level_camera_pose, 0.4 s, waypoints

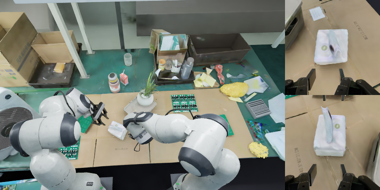R -75 1095 430, -47 87 18, 34 -1 94, 50. L -268 1103 510, 47 87 -16, -36 2 -93, 50. Camera 1210, 0 83 56, 100 0 0
R481774358453587518534499594050 L433776377547587484464502407050

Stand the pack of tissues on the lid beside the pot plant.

R476793359454587518536500593050 L434792375547587482464500407050
